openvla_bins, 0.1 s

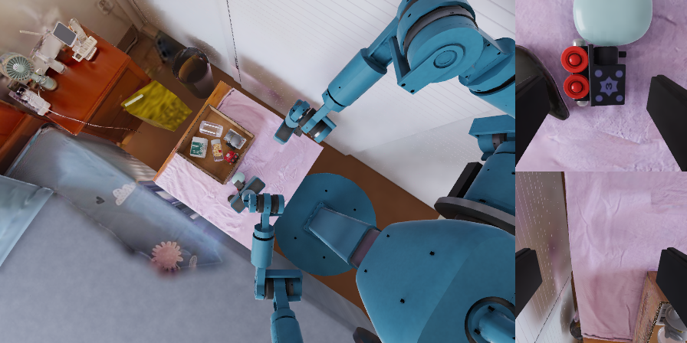R 110 -166 902, 0 -4 100, -55 83 3, 72. L -53 75 986, -12 -6 99, 69 -73 4, 61. Camera 1052, 0 -5 -100

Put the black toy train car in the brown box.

128 128 128 128 128 128 255 128 128 133 128 127 126 215
